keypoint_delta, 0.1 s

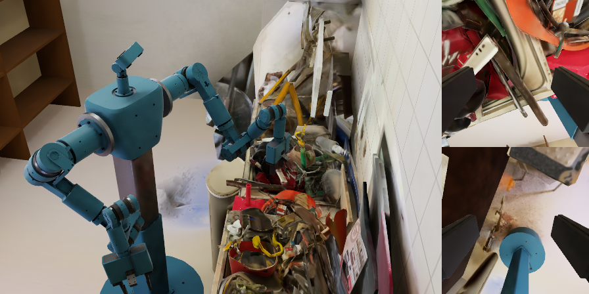R -275 1228 957, 21 97 -15, -95 17 -27, 72. L 251 1217 1609, 1 100 -2, -56 -1 -83, 72. Base. Head 21 48. Camera 1366, 0 56 83, 100 0 0

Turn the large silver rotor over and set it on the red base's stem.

R500500500496501499504499501 L500500500503500504498500496 B500500500 E500500
